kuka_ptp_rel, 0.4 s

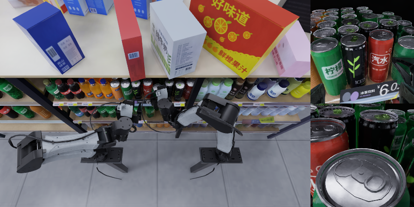R joints 59 111 42 53 40 8, 329 18 97, 94 28 -21, 30 -95 4, 65. L joints -67 46 12 16 -56 -15, 218 147 160, 97 -18 -18, -18 -98 -2, 75. Camera -162 27 869, 47 1 -88, 0 -100 0

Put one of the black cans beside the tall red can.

R: PTP_REL {A1 5.56, A2 -21.26, A3 -17.86, A4 -4.34, A5 7.55, A6 1.84}
R: GRIP(51.4)
L: PTP_REL {A1 5.17, A2 0.05, A3 -2.01, A4 6.67, A5 14.84, A6 5.77}
L: GRIP(74.9)
